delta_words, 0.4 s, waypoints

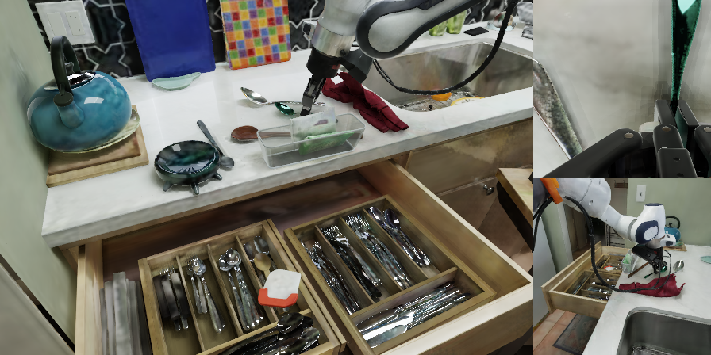R 95 423 787, -24 97 9, -36 -1 -93, 4. Camera 442, -1 63 78, 100 1 0

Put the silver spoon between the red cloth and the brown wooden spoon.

R right 7 down 1 near 3 tipaway 0 open 25
